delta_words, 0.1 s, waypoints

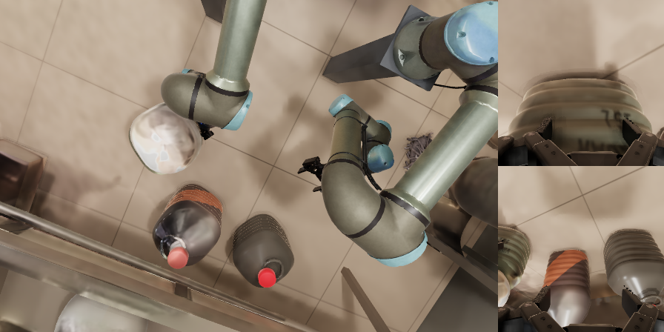R 261 1073 -306, -54 72 -43, 63 0 -78, 88. L -183 1410 -136, -50 83 -26, 46 0 -89, 87. Camera 1531, 4 97 -22, 100 -5 0

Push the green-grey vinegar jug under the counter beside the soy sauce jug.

R right 1 away 1 tipaway 0 open 1 L left 10 up 8 near 8 tipnear 1 tipleft 1 close 1
